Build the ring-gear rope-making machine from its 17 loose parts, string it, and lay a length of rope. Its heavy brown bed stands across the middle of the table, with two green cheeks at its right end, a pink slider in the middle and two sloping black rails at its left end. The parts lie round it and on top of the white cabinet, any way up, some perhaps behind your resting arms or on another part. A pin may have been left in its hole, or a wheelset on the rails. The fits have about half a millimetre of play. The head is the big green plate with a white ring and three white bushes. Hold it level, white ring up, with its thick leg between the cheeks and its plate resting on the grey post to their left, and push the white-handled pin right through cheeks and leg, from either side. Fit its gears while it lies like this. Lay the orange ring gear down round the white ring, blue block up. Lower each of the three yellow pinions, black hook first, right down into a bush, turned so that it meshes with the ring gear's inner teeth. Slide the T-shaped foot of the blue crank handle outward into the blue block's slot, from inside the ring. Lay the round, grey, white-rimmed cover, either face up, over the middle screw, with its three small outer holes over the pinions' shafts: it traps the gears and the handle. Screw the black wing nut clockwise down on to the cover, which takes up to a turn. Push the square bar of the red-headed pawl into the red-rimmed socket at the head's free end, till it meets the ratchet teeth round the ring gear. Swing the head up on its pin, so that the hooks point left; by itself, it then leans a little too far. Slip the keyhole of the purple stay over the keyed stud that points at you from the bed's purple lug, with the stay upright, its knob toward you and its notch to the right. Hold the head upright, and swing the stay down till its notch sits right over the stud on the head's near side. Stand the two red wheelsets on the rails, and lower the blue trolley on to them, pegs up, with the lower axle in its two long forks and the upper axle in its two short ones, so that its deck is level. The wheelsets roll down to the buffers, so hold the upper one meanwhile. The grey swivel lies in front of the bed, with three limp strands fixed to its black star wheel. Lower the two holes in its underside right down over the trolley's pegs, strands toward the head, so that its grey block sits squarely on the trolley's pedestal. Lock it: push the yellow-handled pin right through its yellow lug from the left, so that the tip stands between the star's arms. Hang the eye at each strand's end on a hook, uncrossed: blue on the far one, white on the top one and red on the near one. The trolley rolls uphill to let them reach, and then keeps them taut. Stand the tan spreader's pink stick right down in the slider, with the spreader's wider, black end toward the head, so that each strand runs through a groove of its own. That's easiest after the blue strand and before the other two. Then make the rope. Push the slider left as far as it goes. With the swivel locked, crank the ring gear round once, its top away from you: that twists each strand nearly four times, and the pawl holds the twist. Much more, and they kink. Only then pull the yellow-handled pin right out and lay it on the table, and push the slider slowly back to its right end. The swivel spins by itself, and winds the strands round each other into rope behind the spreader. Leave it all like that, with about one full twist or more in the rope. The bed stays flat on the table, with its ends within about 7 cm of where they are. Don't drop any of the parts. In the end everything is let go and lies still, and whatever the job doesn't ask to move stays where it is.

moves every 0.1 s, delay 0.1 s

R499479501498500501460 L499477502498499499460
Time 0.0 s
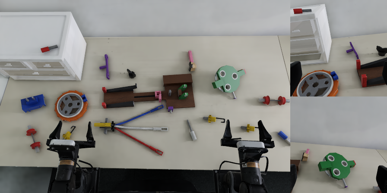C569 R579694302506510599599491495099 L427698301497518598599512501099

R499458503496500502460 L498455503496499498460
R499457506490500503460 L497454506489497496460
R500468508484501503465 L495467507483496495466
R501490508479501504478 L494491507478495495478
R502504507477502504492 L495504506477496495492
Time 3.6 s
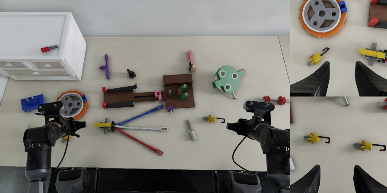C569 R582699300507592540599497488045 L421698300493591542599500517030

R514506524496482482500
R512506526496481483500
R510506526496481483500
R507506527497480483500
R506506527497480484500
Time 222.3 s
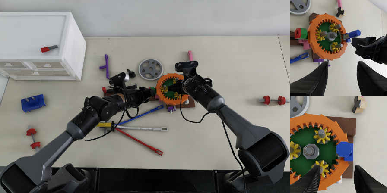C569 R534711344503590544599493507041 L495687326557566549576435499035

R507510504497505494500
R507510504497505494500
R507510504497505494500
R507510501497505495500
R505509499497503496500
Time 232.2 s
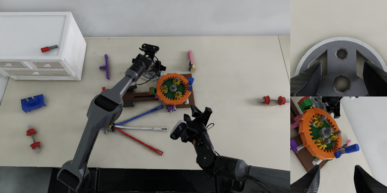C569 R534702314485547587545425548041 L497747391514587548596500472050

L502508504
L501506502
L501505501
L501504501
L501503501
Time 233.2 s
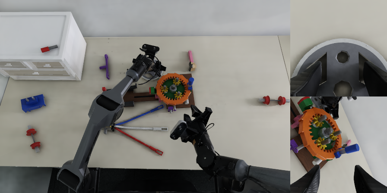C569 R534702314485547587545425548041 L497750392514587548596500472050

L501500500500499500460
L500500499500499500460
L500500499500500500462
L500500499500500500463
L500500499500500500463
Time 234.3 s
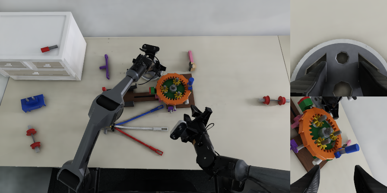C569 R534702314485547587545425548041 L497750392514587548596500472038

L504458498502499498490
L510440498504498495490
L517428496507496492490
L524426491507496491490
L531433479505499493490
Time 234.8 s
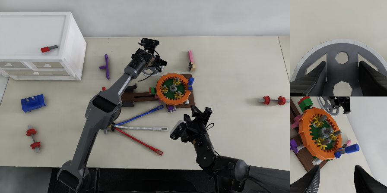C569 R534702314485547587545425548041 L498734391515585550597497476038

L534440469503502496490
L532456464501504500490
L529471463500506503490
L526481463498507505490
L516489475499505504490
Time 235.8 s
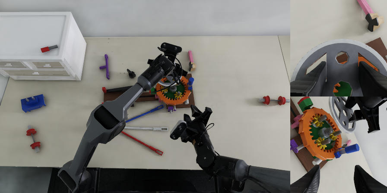C569 R534702314485547587545425548041 L517714366516587546593502464038

L510491479500506504490
L508493481500506505490
L508494481500506505490
L506494486500504504490
L504498492501503502490
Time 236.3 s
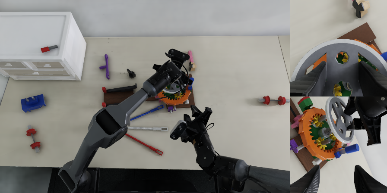C569 R534702314485547587545425548041 L521714358514589543590506458038

L502500496
L502502499
L504501500
L506500500
L506500500502502499490
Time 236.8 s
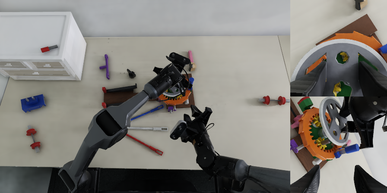C569 R534702314485547587545425548041 L521717356512590542589508456038

L506498500
L505496501
L505496501
L505495501
L505495500
L504496501
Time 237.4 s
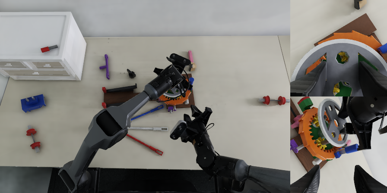C569 R534702314485547587545425548041 L521718355513590542589508456038

L503496501
L501496502
L501497501
L501498501
hold
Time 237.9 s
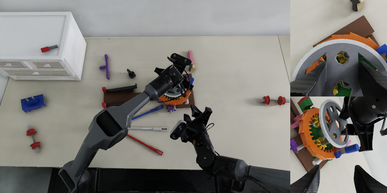C569 R534702314485547587545425548041 L522717356514589543589508455038

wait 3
L500505500
L500508500
L500510500
L500512499
L501513499498499501490
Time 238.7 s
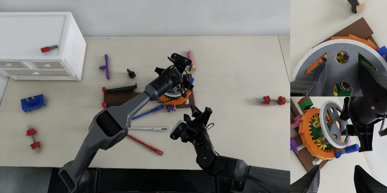C569 R534702314485547587545425548041 L523717356515589544589508454038

L501513499
L503512499498499497490
L504509499499499494490
L504507499499499495490
L501503500499498496490
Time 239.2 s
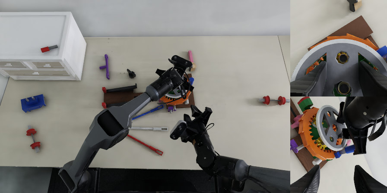C569 R534702314485547587545425548041 L524721356516589543588506454038

L499501500499498498490
L498501499
L498501499
L498501499
L498500500
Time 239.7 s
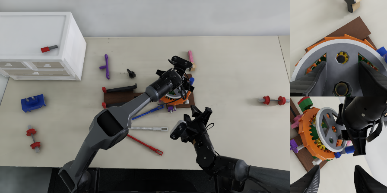C569 R534702314485547587545425548041 L525721356518588544589505454038

hold
hold
hold
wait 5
L500502500500500498490
L499504500500499497490
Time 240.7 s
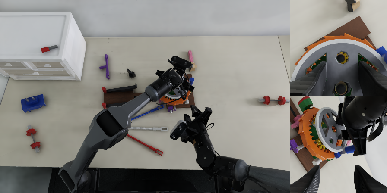C569 R534702314485547587545425548041 L525721356518588543589504455038

L500505501500499497490
L500505501
L501505501
L501506500
L501507500
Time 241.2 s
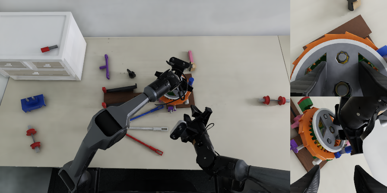C569 R534702314485547587545425548041 L524723356520588543590501456038

L501509500
L501509500
L501509500
L501511500
L500511500
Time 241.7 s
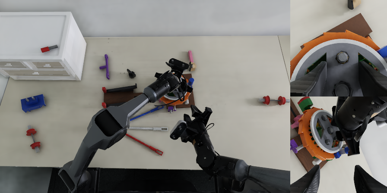C569 R534702314485547587545425548041 L524726355521588543590500456038

L500509501
L500507501
L500506501
L500506500
L500506500
L500505500
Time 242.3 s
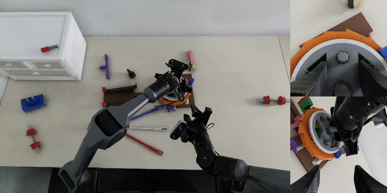C569 R534702314485547587545425548041 L524727356521588543590500456038

L500504501
hold
hold
hold
L500500500500500500514
L500500500500500500507
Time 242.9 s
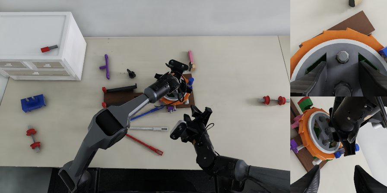C569 R534702314485547587545425548041 L524728356520588543590501456039

L500500500500500500505
hold
hold
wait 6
L500488500
L500476500
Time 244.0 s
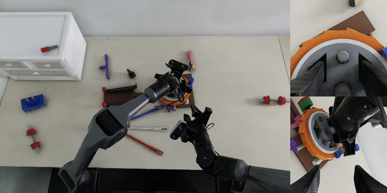C569 R534702314485547587545425548041 L524728356520588543590501456045

L500479499
L499486498
L499493497
L499496497
L499497497
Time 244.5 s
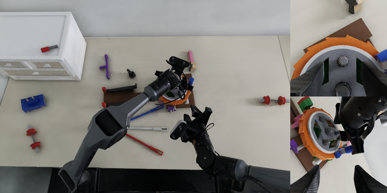C569 R534702314485547587545425548041 L524723357520587544590501457045

L499497497
L499497498
L499497499
L500498499
hold
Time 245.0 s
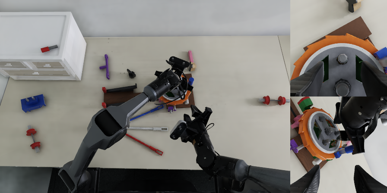C569 R534702314485547587545425548041 L524723356520588543590501456045

hold
hold
L495485501498502497529
L490469501497505495529
L479472507496508493515
L468484515497510492500
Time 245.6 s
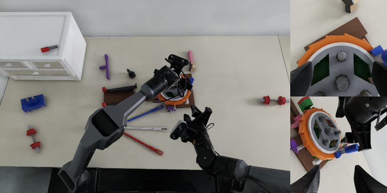C569 R534702314485547587545425548041 L523717356525588540588497453072

L471498514497509494500
L471512515499507497500
L471517515500506499500
L471519515502506500500
L469520516502505500500
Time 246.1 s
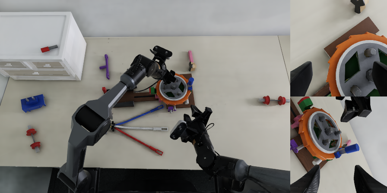C569 R534702314485547587545425548041 L510716362534588534583489445073

L465520517503503501500
L467520516503503501500
L466520514503503501500
L465520513503502501500
L464520512503502501500
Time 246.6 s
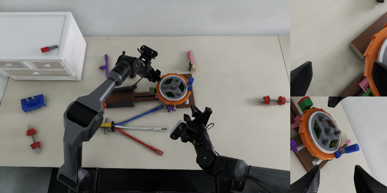C569 R534702314485547587545425548041 L496724368535587534580492440073

L463519511503501502500
L463519510504501502500
L465518509503501502500
L476513506503500501500
L480511504
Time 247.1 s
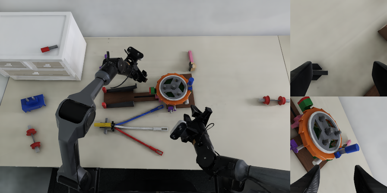C569 R534702314485547587545425548041 L481731371534587536578495438073

L481511503502499501500
L483511502
L483510502502500502500
L485508502
L488507501
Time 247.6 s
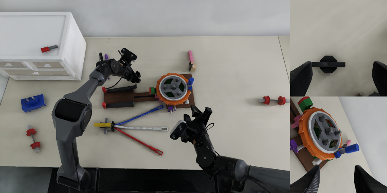C569 R534702314485547587545425548041 L474734372533586538578498438073

L490506501
L490506501
L490507501501499501500
L491507500
L494506500
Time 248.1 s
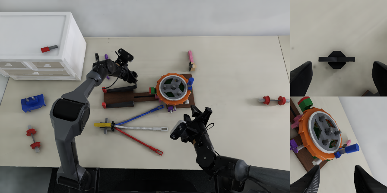C569 R534702314485547587545425548041 L470735373532586539578499437073

L496504500
L498503500
L498503500
L498503500
L498503500
L498503499
L499502499
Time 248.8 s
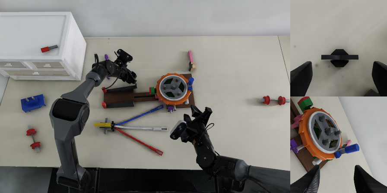C569 R534702314485547587545425548041 L469736373532586539578500438073

hold
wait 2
L502507504
L504513507
L505516509
L505513507
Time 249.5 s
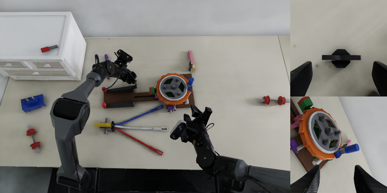C569 R534702314485547587545425548041 L469738374531586540579500438073

L505510506
L505509506
L506509506
L506510506
L506508504
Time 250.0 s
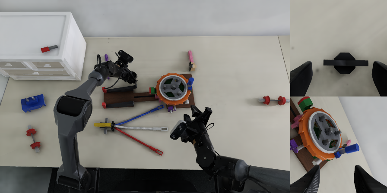C569 R534702314485547587545425548041 L470742376531586540579500439073

L507508504
L507508504
L507507504
L506505502
L505502502
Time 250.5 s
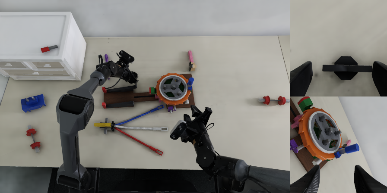C569 R534702314485547587545425548041 L470744377531586540579500439073

L505501501
L505502501
L505502501
L504502500
L502501500
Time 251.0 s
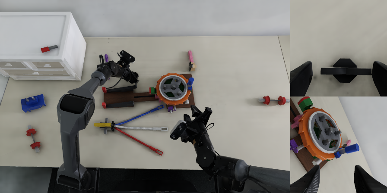C569 R534702314485547587545425548041 L471745378531586540579500439073

hold
hold
L500500500500500500460
L500500500500500500460
L500500500500500500460
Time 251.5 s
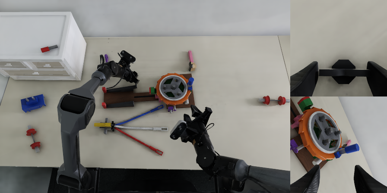C569 R534702314485547587545425548041 L472745378531586540579500438056

L500500500500500500460
L500500500500500500460
L500500500500500500460
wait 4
R503510500 L500489500
R506519501 L500478499
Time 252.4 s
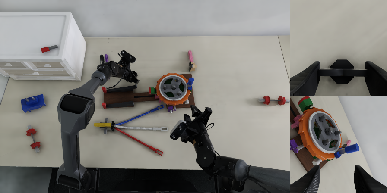C569 R534702314485547587545425548041 L472745378531586540579500438053

R506517500 L507466499499499500490
R504512499 L515458499499498499490
R502506499 L515465499
R502505500 L519468498499496500490
R502505500 L522469497498495500490
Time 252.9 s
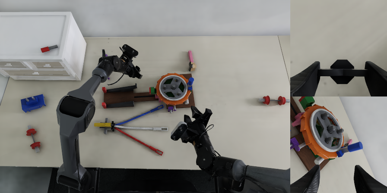C569 R534706314485546587545425548041 L476734378532586540580498440053

R502505499 L525466497498493500490
R502504499 L527463495499492499490
R502503500 L526463494499490499490
R501501500 L524464493499489500490
L526469488499487500490
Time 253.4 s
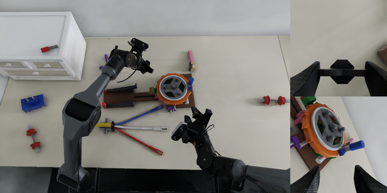C569 R535707314485547587545425549041 L488722377528587541585497448053

L528472484499486501490
L528476483498485501490
L529483480498485501490
L528491477498485502490
L527499475498486502490
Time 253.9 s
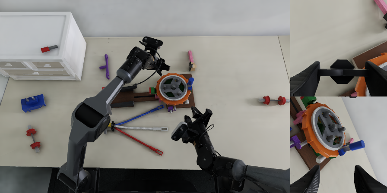C569 R535707314485547587545425549041 L502712371521587544593496464053

L526504473498487503490
L525506474499487503490
L522506476500488503490
L514504483500491502490
L510502486501492502490
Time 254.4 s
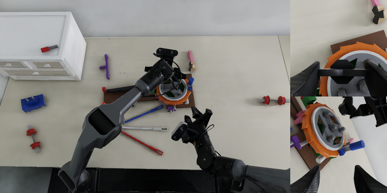C569 R535707314485547587545425549041 L514714360511589544598498479053

L507501488502492501490
L506500490502492502490
L506501490502494502490
L504502491501495502490
L502501494501495502490
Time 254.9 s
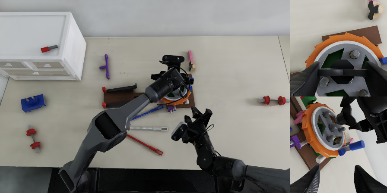C569 R535707314485547587545425549041 L519715354507588546599499487053

L501500495501495502490
L501500495502496502490
L501499495502496502490
L501499496502496501490
L498500498501497502490
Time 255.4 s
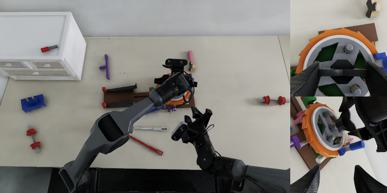C569 R535707314485547587545425549041 L522715351505588548600499491053

L496499500
L495499502
L496498502
L496498502
L495498502
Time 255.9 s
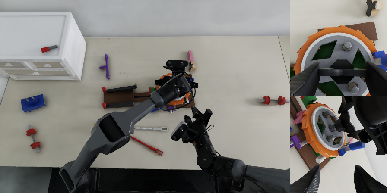C569 R535707314485547587545425549041 L522716351504588548600500492053

L496498502
L498499501
hold
hold
hold
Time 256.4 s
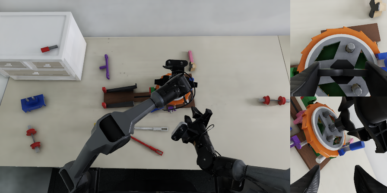C569 R535707314485547587545425549041 L521715351502587548600501493053

L500503500
L501506500
L501508500
L501510500
L501511500
L502512500
L502512500
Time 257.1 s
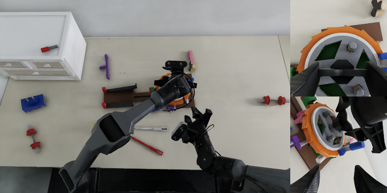C569 R535707314485547587545425549041 L521717351501588548600502494053

L502512501
L502510500
L501508500
L501506500
L501505500
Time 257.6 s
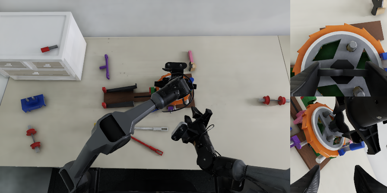C569 R535707314485547587545425549041 L521720351502587549600501494053

L501505500
L500504500
L501503500
L500502500
L500502500
L500502500
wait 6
L500502500500507499490
L501503500500514499490
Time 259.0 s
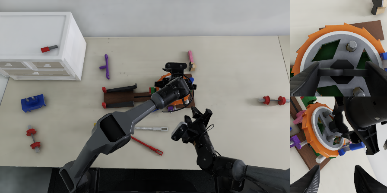C569 R535707314485547587545425549041 L521720351502587549600501493053

L502503500500519499490
L502502499499520499490
L502502499499521499490
L502502499499521500490
L502502499499521500490
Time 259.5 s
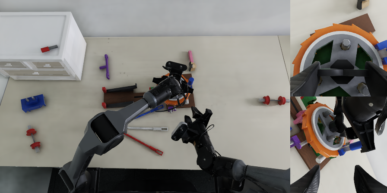C569 R535707314485547587545425549041 L522720351516587547595500467053

L502502499499521500490
L502502499499521500490
L502503499500521500490
L502503499500521500490
L501502499499521500490
